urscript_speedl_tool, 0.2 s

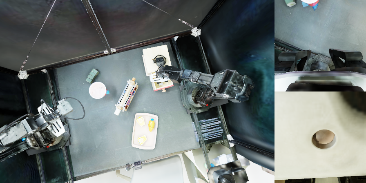R 152 972 159, 1 100 -5, 98 -1 19, 10. L -359 749 -58, 8 99 7, 61 0 -79, 39. Camera 1002, 0 100 9, 100 0 0

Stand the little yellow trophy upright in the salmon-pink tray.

speedl(in_tool([0.002, -0.003, -0.054, 0.00, 0.00, 0.00]), a=5) # right
rq_move(255) # right
speedl(in_tool([0.000, 0.000, 0.000, 0.00, 0.00, 0.00]), a=5) # left
rq_move(87) # left
